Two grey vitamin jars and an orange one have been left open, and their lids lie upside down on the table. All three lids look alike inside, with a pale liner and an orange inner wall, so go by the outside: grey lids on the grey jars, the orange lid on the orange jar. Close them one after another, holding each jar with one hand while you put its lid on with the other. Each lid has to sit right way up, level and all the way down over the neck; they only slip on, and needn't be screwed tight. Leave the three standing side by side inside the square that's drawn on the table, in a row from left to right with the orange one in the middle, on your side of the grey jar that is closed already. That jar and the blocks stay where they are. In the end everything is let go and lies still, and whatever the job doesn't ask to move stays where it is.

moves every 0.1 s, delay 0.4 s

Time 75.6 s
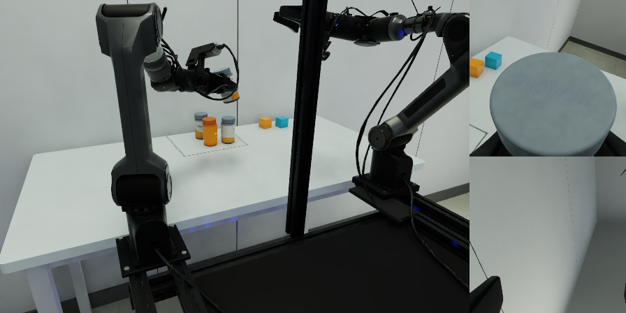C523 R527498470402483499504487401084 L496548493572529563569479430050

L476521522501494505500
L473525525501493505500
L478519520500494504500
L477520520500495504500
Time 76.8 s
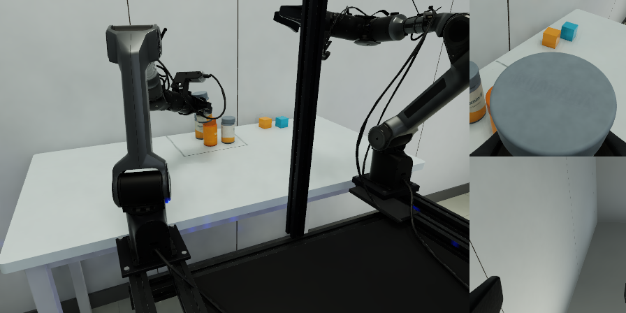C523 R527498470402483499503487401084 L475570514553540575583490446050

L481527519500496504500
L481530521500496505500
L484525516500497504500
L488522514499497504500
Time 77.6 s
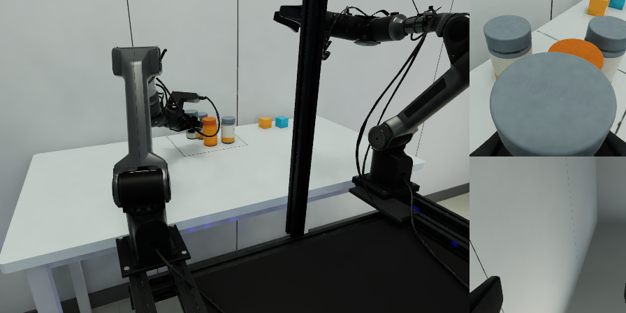C523 R527498470402483499503487401084 L464589525542547578588498453050

L499508506
L501506505
L502506504
L502507503
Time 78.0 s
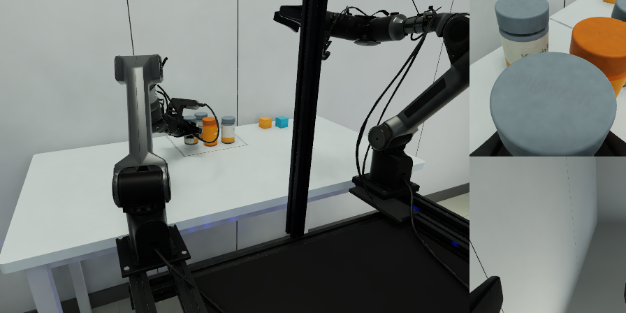C523 R527498470402483499503487401084 L462595529539549578590500456050

L502507503
L502506503
L502504502
L503503501
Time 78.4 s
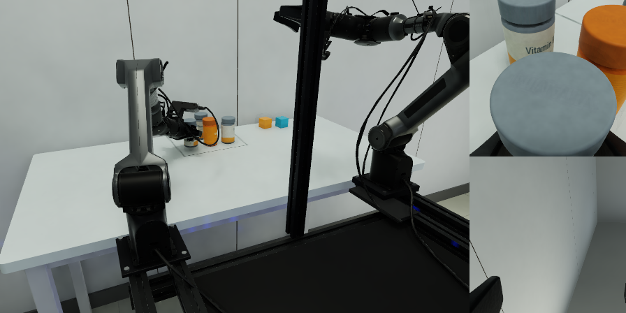C523 R527498470402483499503487401084 L462598530538549579590500457050

L503503501
L503502500
L503502500
L503503499
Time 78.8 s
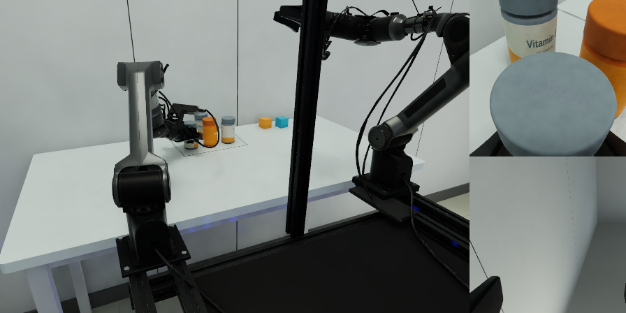C523 R527498470402483499503487401084 L462600531538549579590500457050

L503502499
L502502499
L502502499
L502502499
L501502499
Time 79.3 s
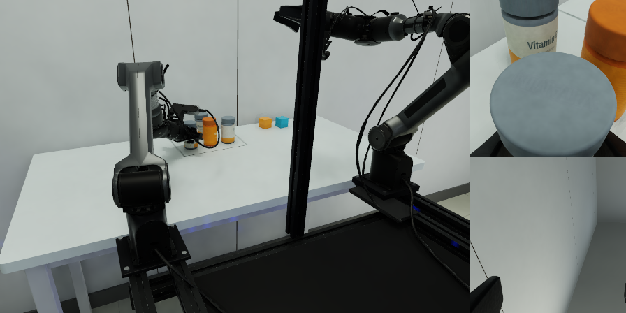C523 R527498470402483499503487401084 L462600531537549579590501457050

hold
hold
hold
hold
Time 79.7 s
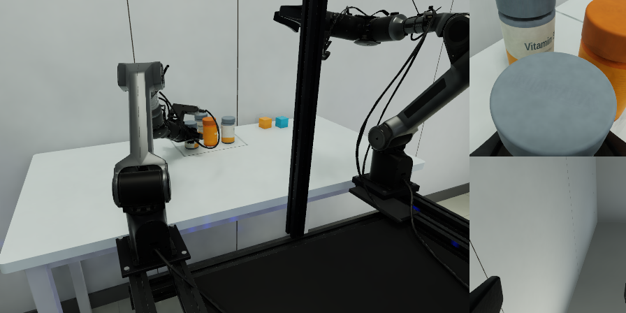C523 R527498470402483499503487401084 L462600531538548579590501456050

L500501499500500501516
L500501499500500501516
L500501500500500500509
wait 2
L500498500
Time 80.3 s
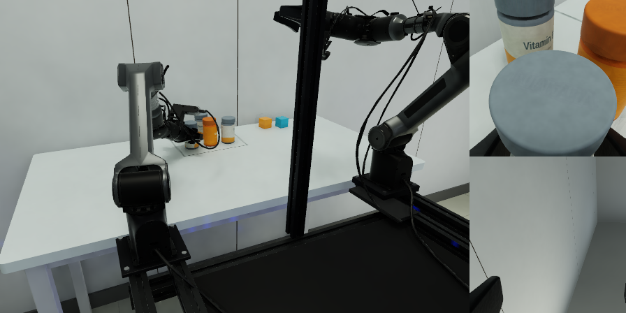C523 R527498470402483499503487401084 L462600531539548579590501456060

L498496496
L496493493
L490485484
L484476477
L479470469
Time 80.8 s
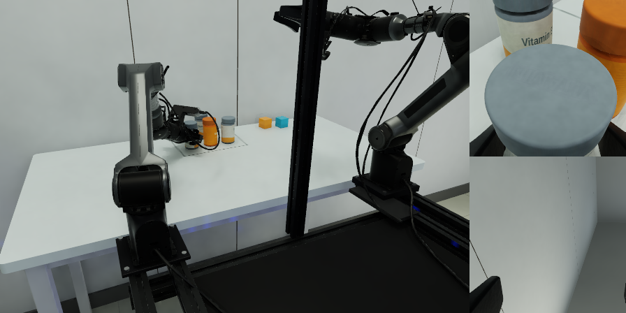C523 R527498470402483499503487401084 L462601531539549578590501455065

L476467464
L480472467
L485478475
L490484482
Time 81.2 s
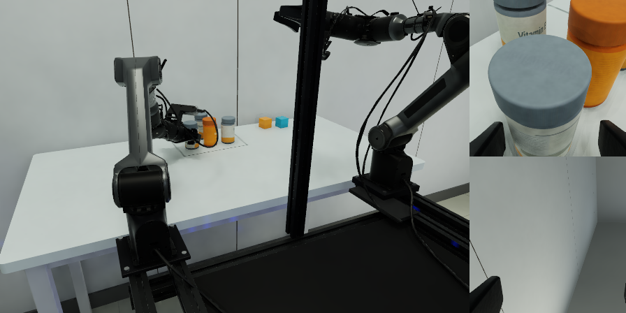C523 R527498470402483499503487401084 L461598525539549578590499456065

L493487486500500501500
L493489488
L494491490
L494492491
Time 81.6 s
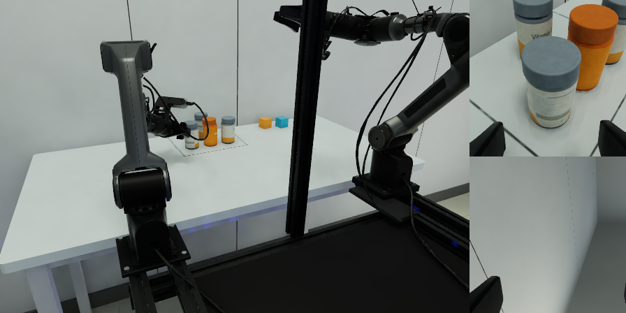C523 R527498470402483499503487401084 L454590515538548579590500456065

L494493492
L494492492
L495492492
L496494494
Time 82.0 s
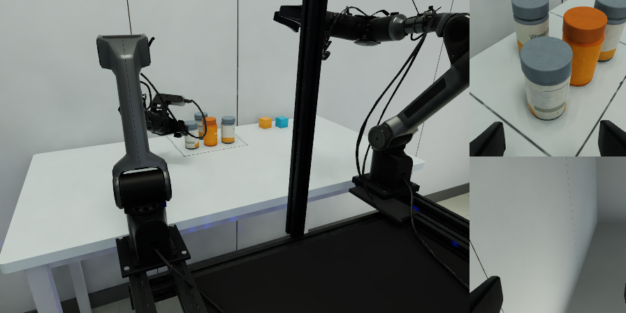C523 R527498470402483499503487401084 L453587511538549578590501456065

L497495497
L497496499
L498496499
L498496499
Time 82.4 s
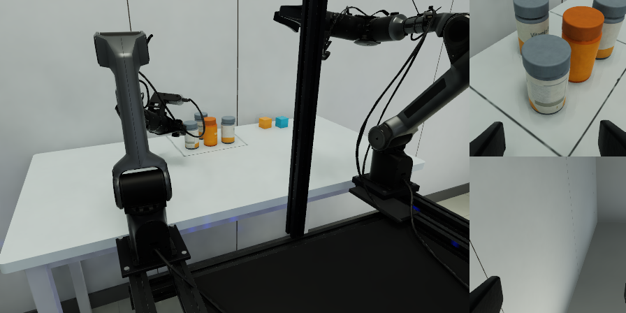C523 R527498470402483499503487401084 L452586509538549578590501456065

L498496499
L498497499
L499498499
hold
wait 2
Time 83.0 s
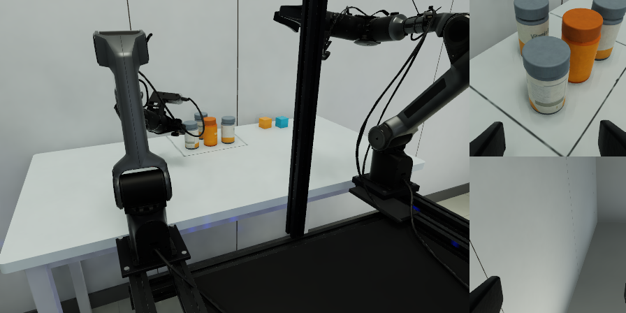C523 R527498470402483499503487401084 L452585508538549579590501456065

hold
hold
hold
hold
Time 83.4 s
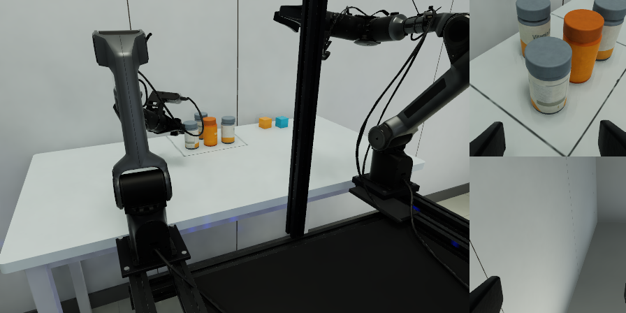C523 R527498470402483499503487401084 L451585508538548579590501456065

hold
hold
hold
hold
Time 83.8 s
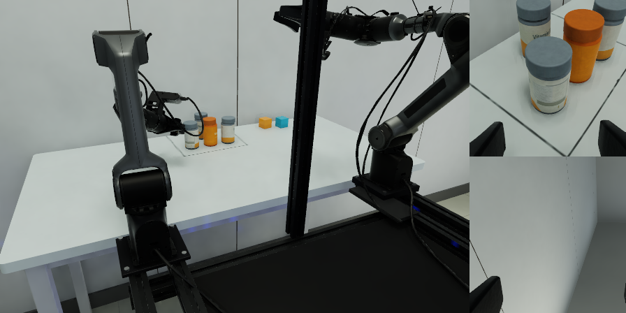C523 R527498470402483499503487401084 L451585508538548579590501456065

hold
hold
hold
hold
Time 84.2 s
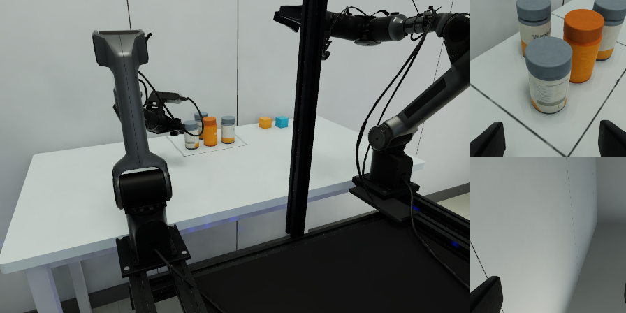C523 R527498470402483499503487401084 L451585508538548579590501456065

hold
hold
hold
hold
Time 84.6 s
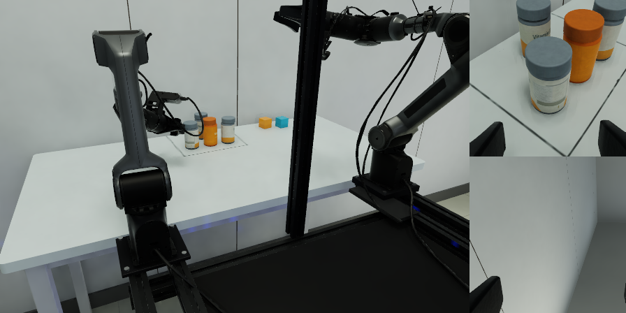C523 R527498470402483499503487401084 L451585508538548579590501456065

done
